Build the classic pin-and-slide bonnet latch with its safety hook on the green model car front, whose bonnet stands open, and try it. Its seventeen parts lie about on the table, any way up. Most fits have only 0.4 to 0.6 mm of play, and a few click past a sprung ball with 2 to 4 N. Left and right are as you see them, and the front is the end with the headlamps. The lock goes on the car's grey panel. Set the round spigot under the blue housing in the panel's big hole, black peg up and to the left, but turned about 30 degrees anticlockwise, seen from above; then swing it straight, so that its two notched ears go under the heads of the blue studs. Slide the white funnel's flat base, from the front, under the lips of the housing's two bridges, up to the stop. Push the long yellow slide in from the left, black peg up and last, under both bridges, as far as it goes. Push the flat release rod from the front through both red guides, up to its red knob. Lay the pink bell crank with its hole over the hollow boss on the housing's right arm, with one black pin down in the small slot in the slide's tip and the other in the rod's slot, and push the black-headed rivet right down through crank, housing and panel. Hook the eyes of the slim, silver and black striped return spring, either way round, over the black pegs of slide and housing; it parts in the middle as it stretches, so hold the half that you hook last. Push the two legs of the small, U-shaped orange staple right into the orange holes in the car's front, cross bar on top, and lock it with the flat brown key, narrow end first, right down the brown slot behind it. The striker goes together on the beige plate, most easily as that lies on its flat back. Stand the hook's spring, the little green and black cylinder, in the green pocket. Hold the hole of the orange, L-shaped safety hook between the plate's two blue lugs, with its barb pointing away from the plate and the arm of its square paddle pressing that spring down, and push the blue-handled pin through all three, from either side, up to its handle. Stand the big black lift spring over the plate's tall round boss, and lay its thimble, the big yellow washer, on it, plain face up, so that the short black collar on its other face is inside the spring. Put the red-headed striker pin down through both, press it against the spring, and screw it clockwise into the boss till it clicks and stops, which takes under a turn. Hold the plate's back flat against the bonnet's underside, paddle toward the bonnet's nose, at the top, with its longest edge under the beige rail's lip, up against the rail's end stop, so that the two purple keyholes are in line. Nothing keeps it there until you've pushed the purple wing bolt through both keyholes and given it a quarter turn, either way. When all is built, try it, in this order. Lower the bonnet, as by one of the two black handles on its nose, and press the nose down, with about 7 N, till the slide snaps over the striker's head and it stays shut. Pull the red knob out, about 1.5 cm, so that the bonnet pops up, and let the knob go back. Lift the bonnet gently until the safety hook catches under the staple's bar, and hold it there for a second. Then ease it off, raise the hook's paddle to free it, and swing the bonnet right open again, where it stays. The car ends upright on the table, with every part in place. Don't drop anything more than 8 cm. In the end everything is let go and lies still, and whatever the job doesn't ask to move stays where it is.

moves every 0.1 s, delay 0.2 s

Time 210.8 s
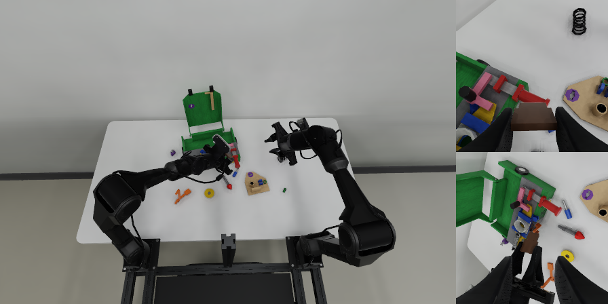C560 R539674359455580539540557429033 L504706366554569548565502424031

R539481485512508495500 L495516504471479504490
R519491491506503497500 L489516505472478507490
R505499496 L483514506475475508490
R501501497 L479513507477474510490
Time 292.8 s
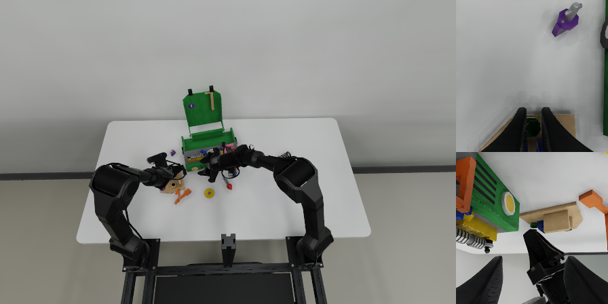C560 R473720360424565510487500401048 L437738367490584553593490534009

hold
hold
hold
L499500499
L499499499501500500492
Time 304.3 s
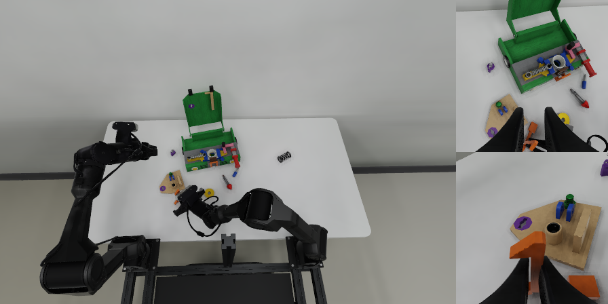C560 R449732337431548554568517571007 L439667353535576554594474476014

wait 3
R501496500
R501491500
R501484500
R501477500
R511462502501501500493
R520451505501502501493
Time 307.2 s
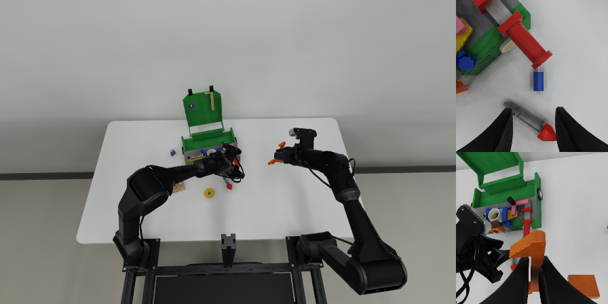C560 R547671353459572556591538517007 L505726359518593531587499451031

R504495501 L505504500
R500496503 L504501500
R499495503503498499493 L504501500
R499494503503498499493 L504501499
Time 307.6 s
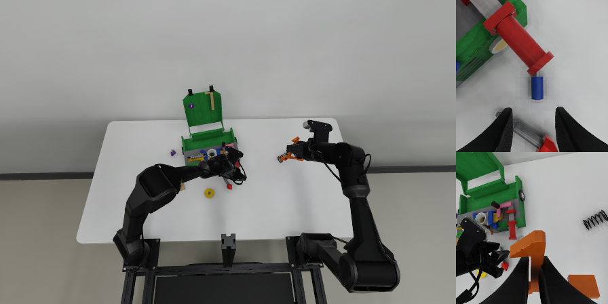C560 R554667352465576555593537508007 L506731360517594530587500451031

R499495503503498499493 L503502499
R499496502 L502502499
R499498502
R499499501
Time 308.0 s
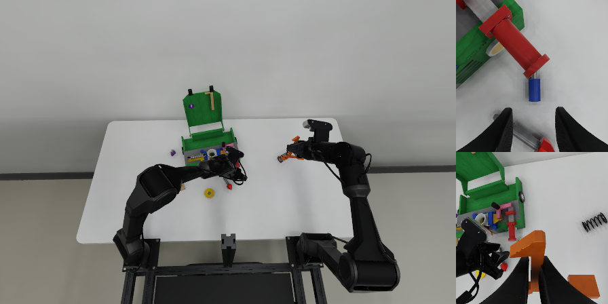C560 R555666353465575556593536510007 L507731360518593531587499451031

hold
hold
hold
hold
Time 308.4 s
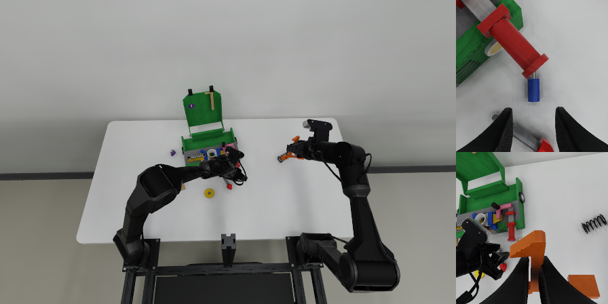C560 R555666353465575556593535511007 L507732360518593531587499450031

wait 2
L501508502
L503515505
L504520506501499500500
L504518507
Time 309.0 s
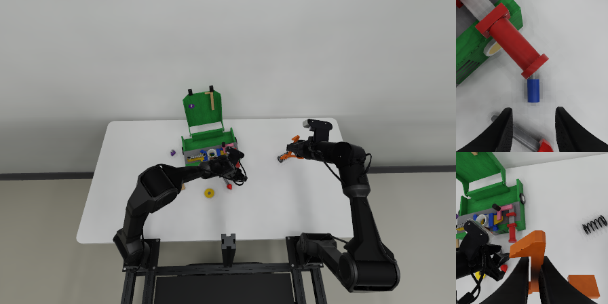C560 R554665353465575557593535511007 L508733360518593531587499450031

L503514507
L503511506
L502508505
L501507505
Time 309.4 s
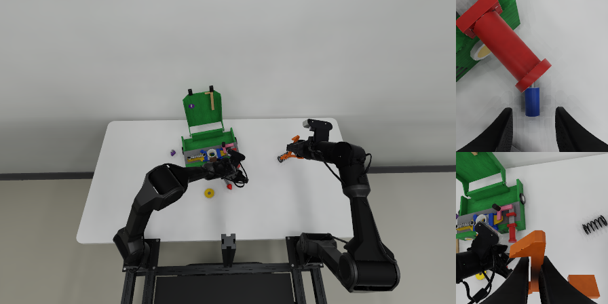C560 R554665353465575557593535511007 L509739361518593531587500451031

L501507505
L500507506
L500507506
L499505505
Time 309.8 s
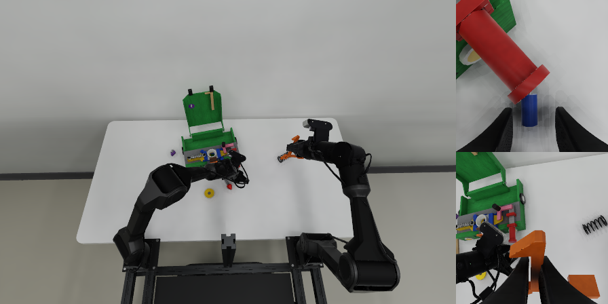C560 R554665353465575557593535511007 L510742362518593531587500450031

L498502504
L498500504
L498500503
L498500503500499499469
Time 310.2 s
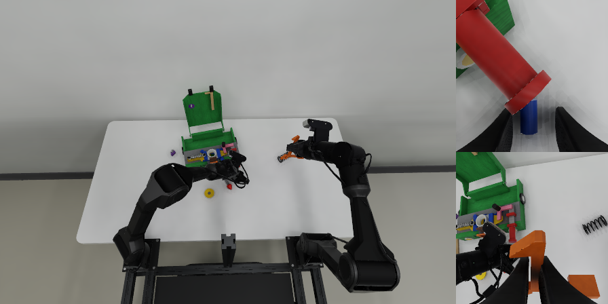C560 R554665353465575557593535511007 L510744363518593532587500450031

L498500503500499499468
L498500502500499500484
L498500501500499500489
L498500500500500500489
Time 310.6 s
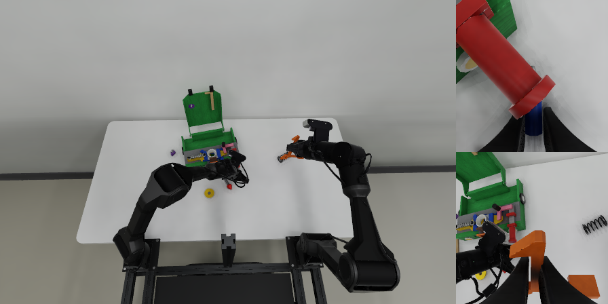C560 R554665353465575557593535511007 L510743364519593532587499451012

L499500499500500500489
L499500499
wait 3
L499495499
L499490499
L500483500
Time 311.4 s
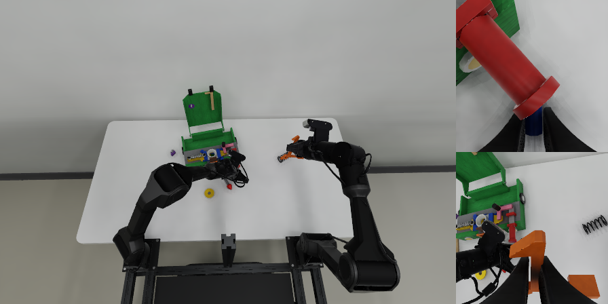C560 R554666353465575556593536511007 L510744364519593532587499451012

L500477500
R481502502503491501493 L500463499
R462503504506481501493 L501449499
R444505505508472501493 L495442485
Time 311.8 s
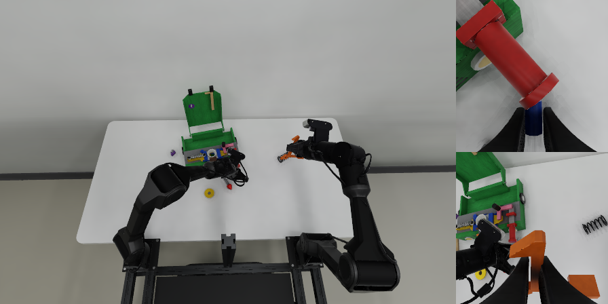C560 R554666353464574556593535512007 L509739364518593532587500452012

R435507507509468501493 L489439472
R431509507510466501493 L474442481502504499490
R430509507510465502493 L463452494502507499490
R429509506511465502493 L453469509500512500490
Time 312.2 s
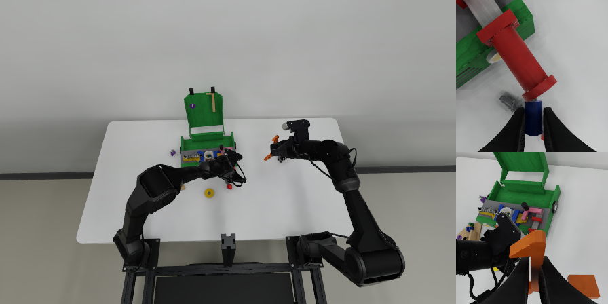C560 R536667354447569549584534543007 L502731356510596526588504452012

R428507507512465502493 L445482520499513502490
R427507508513465503493 L443493523498514502490
R426509508512465503493 L439509515494515504490
R426513507512465503493 L437515508492517503490
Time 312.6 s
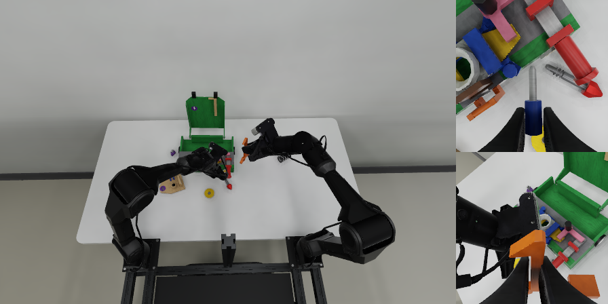C560 R512672355429564530558529576007 L485722358511596524582505442012

R425516505512466503493 L437513506492518501490
R426521503511467504493 L437511502494518499490
R427524501510468504493 L435511499495518497490
R431529500508471504493 L436510493497519495490
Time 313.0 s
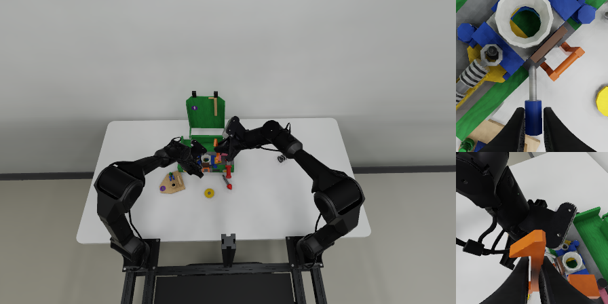C560 R487678359420559510525518595007 L463727361511599513570502429012

R434534500508474505493 L438508491499519493490
R438540500506478505493 L439507487503519491490
R441544500506480506493 L440506484506520490490
R443546500505482506493 L448508483509519490490
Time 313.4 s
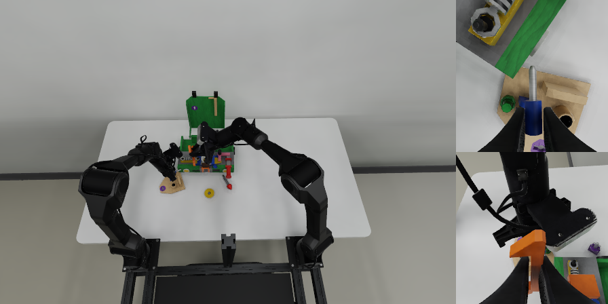C560 R464690360418556490494509599007 L440731358518598506556494417012

R444546499505483506493 L456511484512518490490
R451545499504485506493 L478515492510512493490
R458545497503487505493 L498519499507507496490
R475538496501491503493 L507515502502502498490
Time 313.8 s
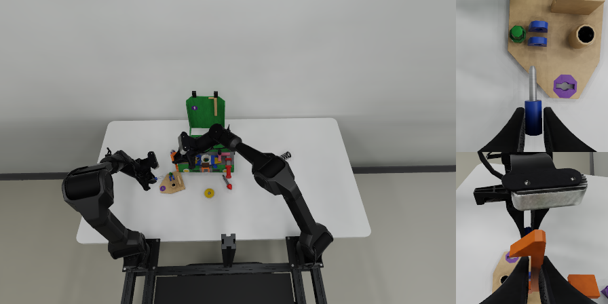C560 R444708361418552478475501597007 L421734353530595510539498408012

R489532496500494501493 L506508501
R497517496500496501493 L505503500
R499503497 L505502499
R500496497 L505502499
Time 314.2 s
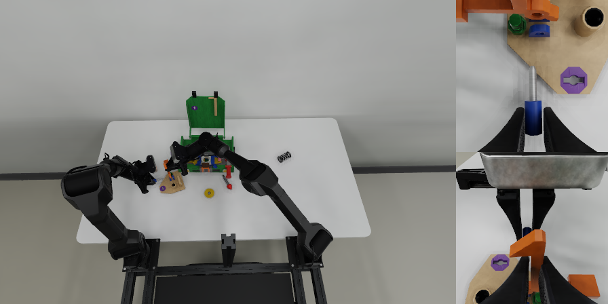C560 R436723361418551472467499594007 L421738353531594514536502407012

R500493498 L505502499
R500493498 L504501499
R500494498 L503501499
R500495498 L502500499
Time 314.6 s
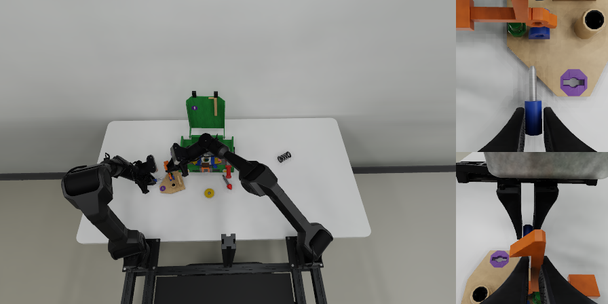C560 R436724360418551472466498594007 L421738353531594513536501407012

R500497499 L502500499
R501499499
hold
hold
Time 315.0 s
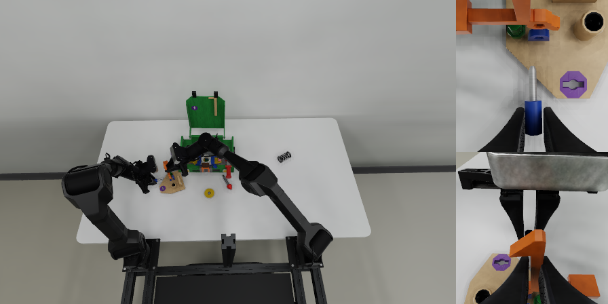C560 R435723360418550470465498594007 L422738353532594513536501407012

hold
hold
hold
hold
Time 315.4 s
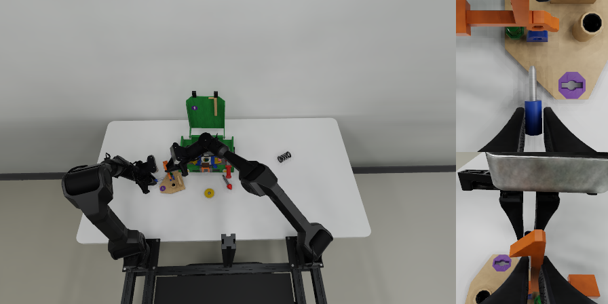C560 R435723360418549470465498594007 L422738353532594513536501407012

R500498501
R500498501
R500498501
R500493501 L494503503498495498490
R500488501 L489506506496490496490
R500482501 L485507510494486494490
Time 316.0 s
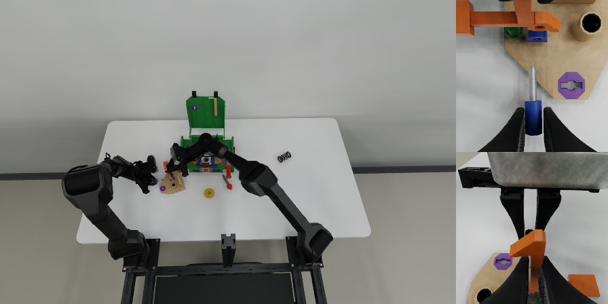C560 R436723360419550470465498594007 L422738353533594512536500407012

R500477501 L481506514494483494490
R511470504500503498493 L486507512496488496490
R523464507501506497493 L491509508499493498490
R542467513502511496493 L495506505500497500490
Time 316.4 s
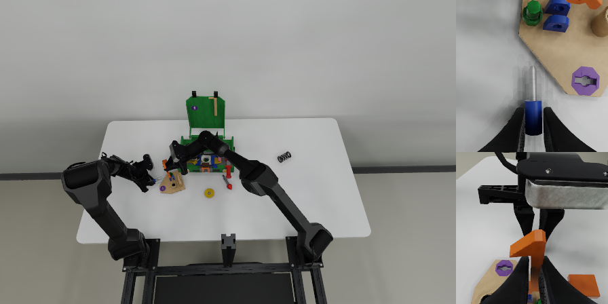C560 R436718360418549470465499594007 L418741354537592510547491412012

R556474519503515495493 L496502505
R563480523504518494493 L495500505
R564481524503518494493 L494500505
R564480523503518494493 L494500506
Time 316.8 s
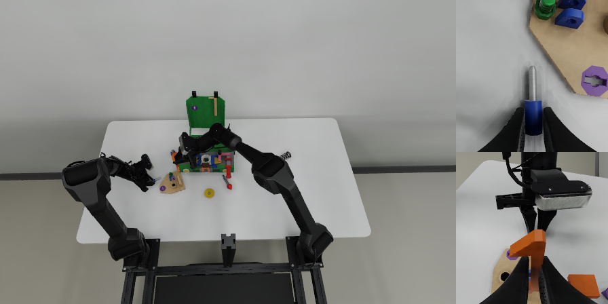C560 R450706362418553479475501597007 L418743355538592510550488414012

R564480521503517494493 L495500505
R566481520503517493493 L495500505
R566482520503518493493 L496500503
R567483520502518493493 L497500502
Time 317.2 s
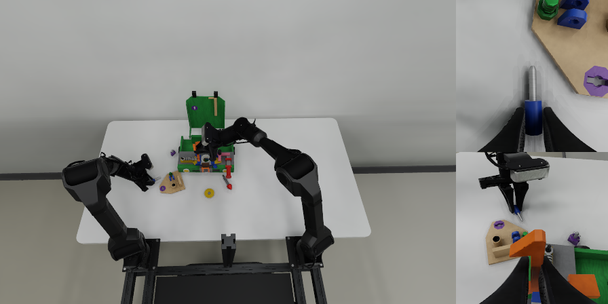C560 R471698370419558497495498600007 L418743355538592510550489414012

R567483520502518492493
R567483520502518492493
R567483520502518492493
R567483520501518493493
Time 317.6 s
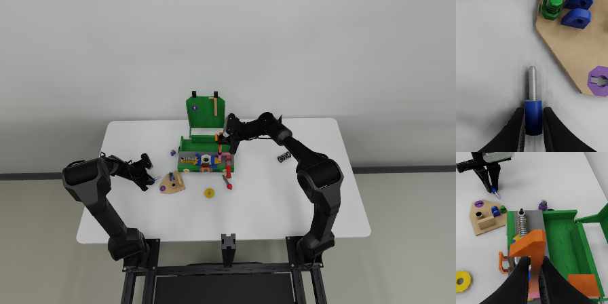C560 R494690376423563513514496599007 L417743356538592511550489414012

R567483519501517493493
R564485517501516493493
R559486514500515493493
R538492509499509495493
